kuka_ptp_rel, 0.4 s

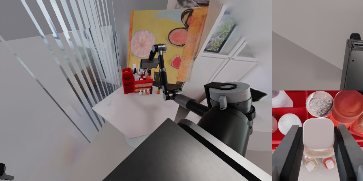R joints 147 -62 -78 -85 3 115 5, 675 -645 292, 44 -26 -86, -52 -86 0, 17. L joints -117 -88 102 -112 -11 139 -19, 533 416 147, -2 0 -100, 1 -100 0, 82. Torso joints 523. Base. Head -40 41. Camera 123 -49 722, 58 -48 -65, -64 -77 0

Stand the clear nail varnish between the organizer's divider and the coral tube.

R: PTP_REL {A1 -2.60, A2 -0.39, A3 0.25, A4 2.96, A5 0.11, A6 -4.53, A7 0.11}
R: GRIP(0.0)
